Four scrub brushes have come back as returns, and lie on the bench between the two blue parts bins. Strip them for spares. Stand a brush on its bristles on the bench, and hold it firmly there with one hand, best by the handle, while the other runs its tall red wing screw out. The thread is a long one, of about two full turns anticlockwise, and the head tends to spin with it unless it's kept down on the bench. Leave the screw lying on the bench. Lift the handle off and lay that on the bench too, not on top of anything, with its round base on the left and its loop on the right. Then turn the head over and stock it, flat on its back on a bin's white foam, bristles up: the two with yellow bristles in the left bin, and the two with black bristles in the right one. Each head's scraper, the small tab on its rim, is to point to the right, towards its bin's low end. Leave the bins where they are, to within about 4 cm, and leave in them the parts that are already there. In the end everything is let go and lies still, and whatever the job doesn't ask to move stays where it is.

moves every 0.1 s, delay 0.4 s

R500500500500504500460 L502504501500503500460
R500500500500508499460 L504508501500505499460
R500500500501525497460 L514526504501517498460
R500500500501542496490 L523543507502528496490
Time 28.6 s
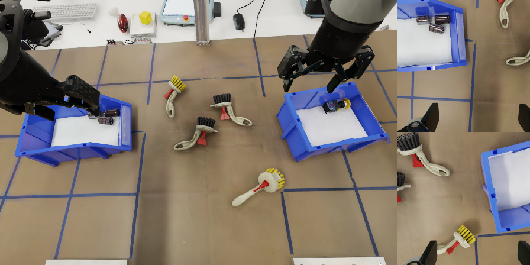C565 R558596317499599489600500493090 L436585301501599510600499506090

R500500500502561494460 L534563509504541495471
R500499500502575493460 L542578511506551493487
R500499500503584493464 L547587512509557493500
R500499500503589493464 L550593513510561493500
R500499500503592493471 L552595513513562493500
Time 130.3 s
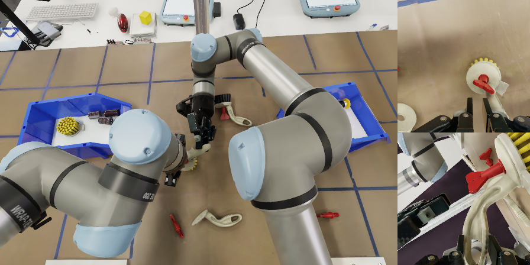C565 R497639299496503400552586500030 L482637289505599515509485598014

L497498503501456489500
L498499502501474493500
L498499501501487496500
L499499501501494498500
L499499501501497499500
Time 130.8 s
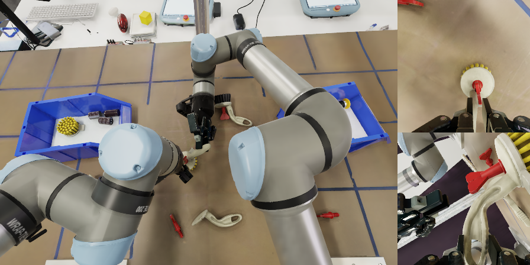C565 R497639299496503400552586500030 L480637290507597522431489571014

hold
hold
hold
hold
hold
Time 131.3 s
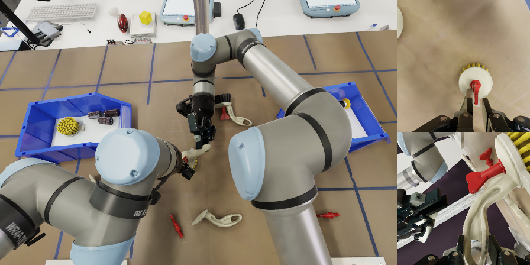C565 R497639299496503400552586500030 L480637291507597524420492559014

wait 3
L501508503499501502500
L503516506500502503500
L504524508500503504500
L506529510500504504500
L505527509500503504500
L504525507500502503500
L503522506
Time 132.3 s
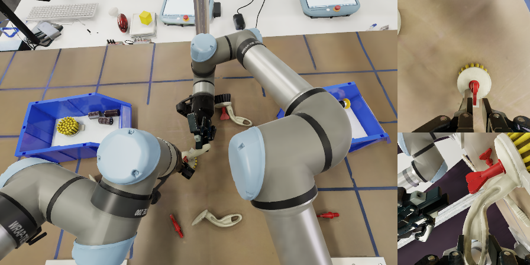C565 R497639299496503400552586500030 L480639291506597524420491559014

L502520505
L501517504
L501514503
L501510502
L501507501
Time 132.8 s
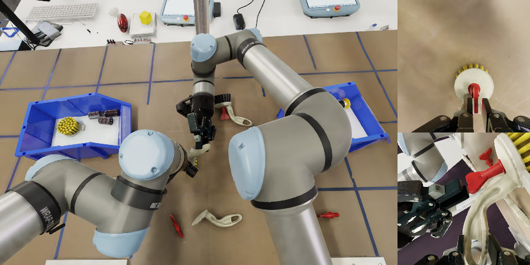C565 R497639299496503400552586500030 L481646294504597524422488561014

L501505500500500500486
L500503500500500500486
L500502499500500500486
hold
L500500499499500500495
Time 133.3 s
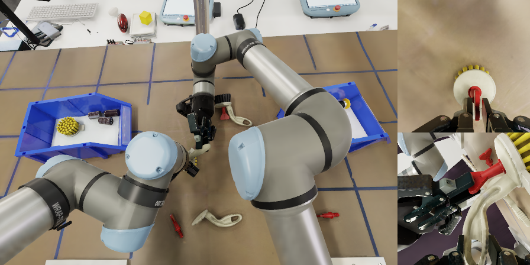C565 R497639299496503400552586500030 L481649295503597524422487561014

L500500499499500500495
L500500499499500500495
hold
hold
hold
hold
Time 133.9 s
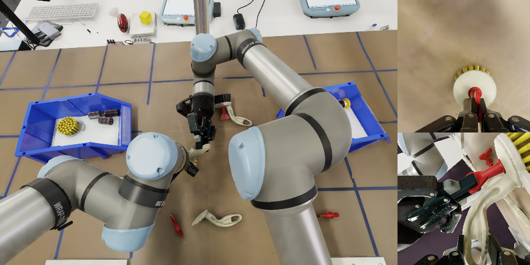C565 R497639299496503400552586500030 L481650295503597524422487561005

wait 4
R499501499501500500514
R499501499501500500514
R499501499501500500514
R499501500501500500514
R499501500501500500514
R499498499
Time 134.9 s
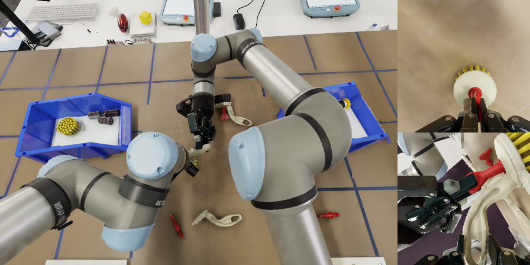C565 R497639299496503400552586500030 L481650295503597524422487561005

R499498499
R499498499
hold
hold
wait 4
R501500509
